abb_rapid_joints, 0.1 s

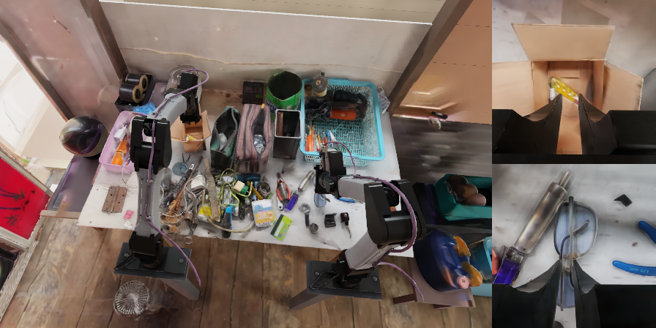R joints 12 94 37 0 4 7, 318 -240 57, 54 4 -84, 7 -100 0, 15. L joints -4 136 112 -36 -8 -15, 547 278 98, 49 11 -86, 22 -97 0, 19. Camera -179 7 1031, 50 3 -86, 9 -100 2
T_ROB_R: MoveAbsJ [12.0,94.3,36.7,0.3,4.4,7.0], vmax, fine, tool0;
T_ROB_R: g_MoveTo 14.7;
T_ROB_L: MoveAbsJ [-3.8,136.4,111.9,-36.3,-8.3,-14.8], vmax, fine, tool0;
T_ROB_L: g_MoveTo 19.1;

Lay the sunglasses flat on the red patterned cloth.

T_ROB_R: MoveAbsJ [8.7,86.2,37.7,-6.6,2.3,4.2], vmax, fine, tool0;
T_ROB_R: g_MoveTo 0.0;
T_ROB_L: MoveAbsJ [-4.0,130.2,118.9,-45.9,-8.1,-14.6], vmax, fine, tool0;
